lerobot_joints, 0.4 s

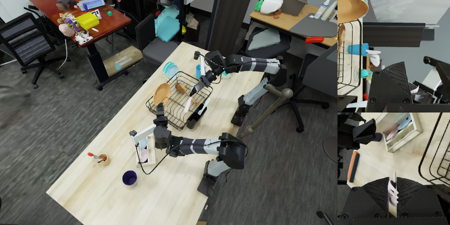R joints 26 71 71 -36 -32 36, 289 -4 296, 39 77 -50, 28 -62 -73, 10. L joints 14 78 45 34 70 -90, 377 156 292, 56 -83 -1, 1 -1 100, 47. Camera 63 583 1060, 29 -46 -84, -85 -53 0
{"right_j1.pos": 25.7, "right_j2.pos": 71.0, "right_j3.pos": 70.9, "right_j4.pos": -36.5, "right_j5.pos": -31.7, "right_j6.pos": 36.2, "right_grip.pos": 10, "left_j1.pos": 14.1, "left_j2.pos": 78.5, "left_j3.pos": 44.9, "left_j4.pos": 34.1, "left_j5.pos": 70.1, "left_j6.pos": -90.4, "left_grip.pos": 51}

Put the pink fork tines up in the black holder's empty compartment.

{"right_j1.pos": 46.0, "right_j2.pos": 79.2, "right_j3.pos": 88.5, "right_j4.pos": -63.4, "right_j5.pos": -0.8, "right_j6.pos": 26.8, "right_grip.pos": 0, "left_j1.pos": 14.0, "left_j2.pos": 78.1, "left_j3.pos": 44.8, "left_j4.pos": 33.6, "left_j5.pos": 70.0, "left_j6.pos": -90.6, "left_grip.pos": 51}
